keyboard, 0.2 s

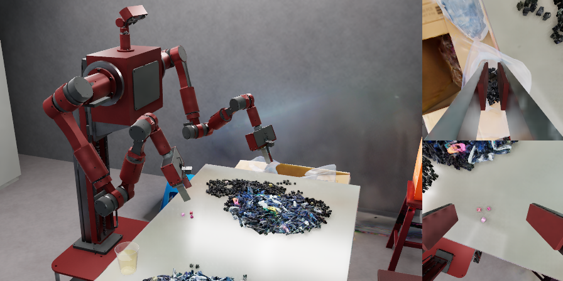R -87 731 1478, 42 91 0, 0 1 -100, 92. L 262 797 1924, 33 90 -27, -63 0 -78, 11. Camera 849, 0 34 94, 100 0 0

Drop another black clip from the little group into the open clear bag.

R> x1 L> a1 f19 w1 x11
